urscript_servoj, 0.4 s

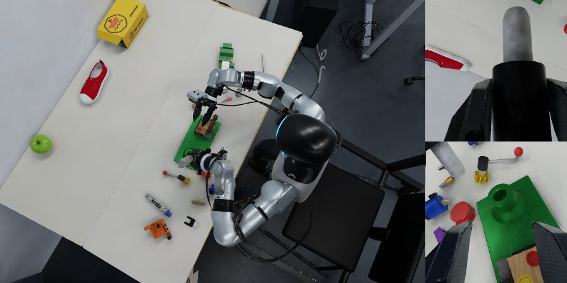R joints -80 -32 39 39 43 46 68, 353 9 146, -2 89 -45, 88 -20 -44, 41. L joints -68 83 -51 -44 38 13 -69, 306 144 169, 69 -1 -72, -35 87 -34, 34. Camera 156 274 1159, 11 -21 -97, -88 -47 0
servoj([-1.3983, -0.5562, 0.6849, 0.6876, 0.7563, 0.8035, 1.1814]) # right
rq_move(126) # right
servoj([-1.1856, 1.4441, -0.8986, -0.7725, 0.6594, 0.2274, -1.2122]) # left
rq_move(145) # left

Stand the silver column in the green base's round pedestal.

rq_move(122) # right
servoj([-1.2312, 1.2707, -0.9972, -0.6365, 0.8940, -0.0605, -1.2491]) # left
rq_move(255) # left
